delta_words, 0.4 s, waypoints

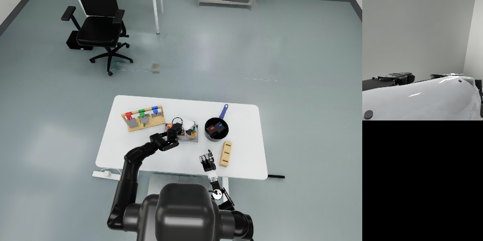R 183 987 269, 3 -84 54, 4 54 84, 23, tips -54 115 196, -56 176 187, -63 128 153, -84 130 144, -104 131 134. L 105 1082 439, 62 75 -22, 33 0 94, 6, tips 38 134 189, 45 174 196, 56 130 159, 76 134 150, 96 137 141. Camera 1147, 2 90 43, 100 -2 0

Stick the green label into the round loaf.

R right 0 tipaway 0 open 5t500500500i500499500 L down 7 near 2 tipaway 0 close 6t500500500i500500500
